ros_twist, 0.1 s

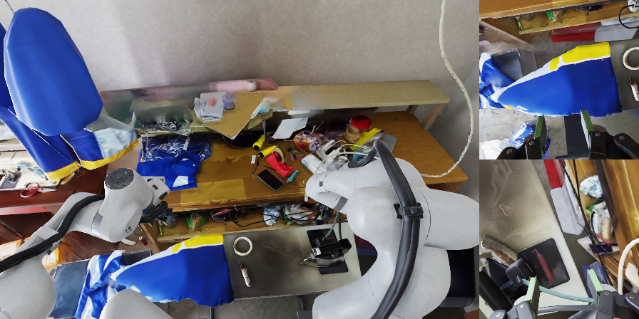R 446 -343 83, 8 13 -99, 98 -21 5, 64. L 348 321 257, 17 0 -99, 1 -100 1, 48. Camera -101 41 1079, 67 -3 -75, -6 -100 -1

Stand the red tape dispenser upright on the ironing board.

right_twist: {linear: {x: 0.131, y: 0.043, z: 0.033}, angular: {x: 0.15, y: -0.10, z: -0.39}}
right_gripper: {position: 0.064}
left_twist: {linear: {x: 0.000, y: 0.000, z: 0.000}, angular: {x: 0.00, y: 0.00, z: 0.00}}
left_gripper: {position: 0.048}
